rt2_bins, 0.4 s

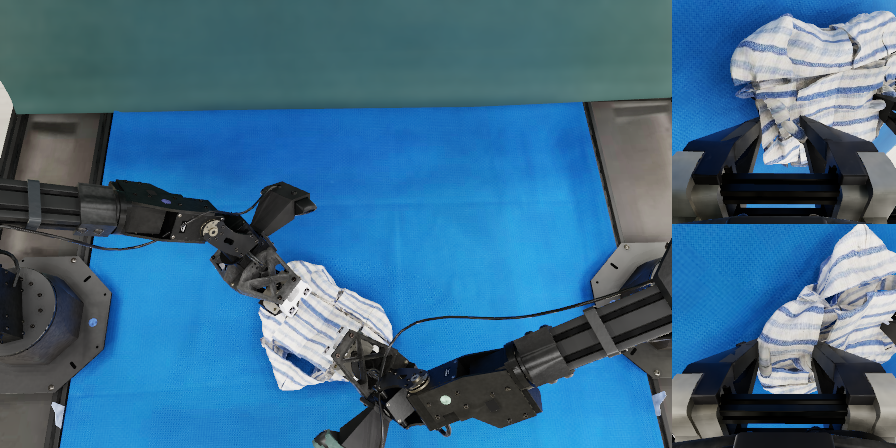R -76 -8 44, 29 32 -90, 53 73 43, 40. L 13 101 51, -27 -35 -90, -54 -72 44, 31. Camera -170 21 801, 38 0 -93, -2 -100 -1

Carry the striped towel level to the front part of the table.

0 128 128 186 124 123 127 120 128 128 184 124 122 129 152
